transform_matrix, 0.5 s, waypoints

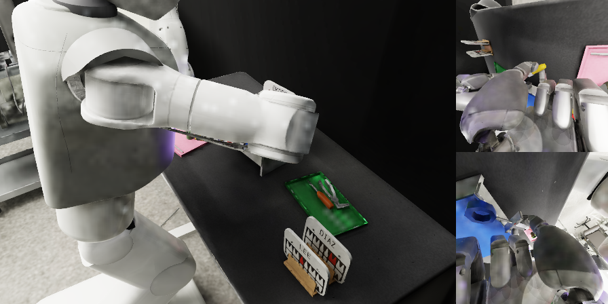R 366 -34 113, -9 8 -99, -77 -63 2, 15, tips -47 -81 194, -45 -104 194, -30 -74 98, -9 -79 96, 11 -86 85. L 280 67 107, -32 -48 -82, 65 52 -56, 9, tips -45 86 191, -46 105 194, -25 80 101, -5 81 94, 14 86 83. Camera -126 -782 819, 40 66 -63, 86 -52 0
right matrix: 0.625 -0.775 -0.094 0.366 -0.772 -0.632 0.077 -0.034 -0.119 0.025 -0.993 0.113; gripper: 0.015; thumb: -0.047 -0.081 0.194; index: -0.045 -0.104 0.194; middle: -0.030 -0.074 0.098; ring: -0.009 -0.079 0.096; little: 0.011 -0.086 0.085
left matrix: -0.695 0.646 -0.317 0.280 0.704 0.521 -0.483 0.067 -0.147 -0.559 -0.816 0.107; gripper: 0.009; thumb: -0.045 0.086 0.191; index: -0.046 0.105 0.194; middle: -0.025 0.080 0.101; ring: -0.005 0.081 0.094; little: 0.014 0.086 0.083

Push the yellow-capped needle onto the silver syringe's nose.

right matrix: 0.626 -0.774 -0.093 0.366 -0.771 -0.632 0.076 -0.034 -0.118 0.024 -0.993 0.113; gripper: 0.000; thumb: -0.048 -0.081 0.194
left matrix: -0.693 0.650 -0.312 0.285 0.704 0.518 -0.486 0.061 -0.155 -0.556 -0.816 0.107; gripper: 0.000; thumb: -0.045 0.086 0.192
